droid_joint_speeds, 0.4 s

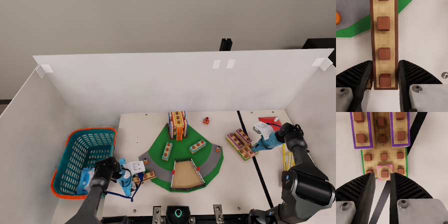R joints -25 92 -65 14 58 -54, 326 -374 94, 23 11 -97, 41 -91 0, 20. L joints 3 69 -35 -16 57 84, 183 240 61, 8 -23 -97, -95 -30 0, 31. Camera -80 70 905, 63 0 -78, -2 -100 -1

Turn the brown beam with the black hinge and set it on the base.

[0.00, 0.00, 0.00, 0.00, 0.00, 0.00, 0.80, 0.02, 0.11, 0.06, -0.05, -0.11, 0.22, 1.00]
